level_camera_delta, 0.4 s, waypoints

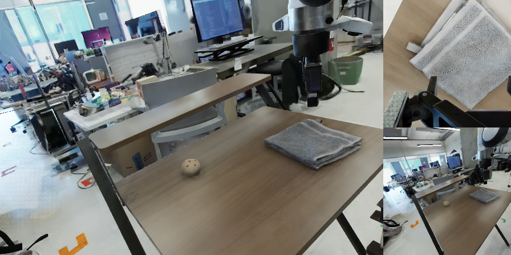R 256 237 572, 1 100 0, -36 1 -93, 88. Camera 358, -8 40 91, 98 20 0

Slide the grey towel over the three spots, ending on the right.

R500496490499500502501
